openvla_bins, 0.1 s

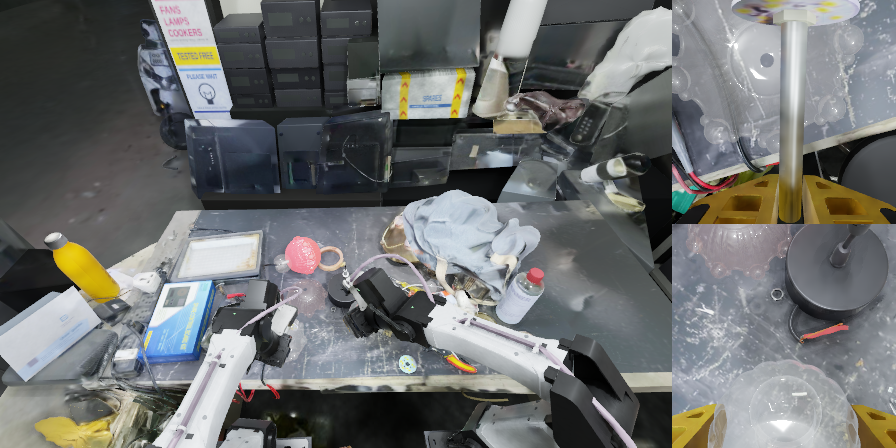R 61 214 764, -31 21 93, 80 -48 37, 52. L -141 298 735, 8 53 85, 94 24 -24, 9. Camera 842, -3 -70 -71

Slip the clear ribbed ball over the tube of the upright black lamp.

125 118 126 133 127 129 123 136 129 128 132 124 121 5
